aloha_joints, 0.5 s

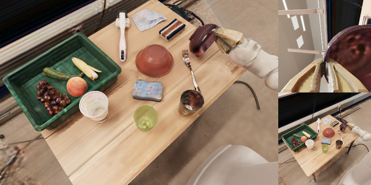R joints -62 74 57 107 -50 -53 -115, 460 -270 136, 96 19 22, 21 4 -98, 8. Camera 297 271 618, 33 -31 -89, -69 -72 -1
[-1.085, 1.288, 0.987, 1.871, -0.872, -0.922, -2.000, 0.05]

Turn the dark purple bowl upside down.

[-1.127, 1.267, 0.962, 1.917, -0.886, -0.923, -1.982, 0.03]
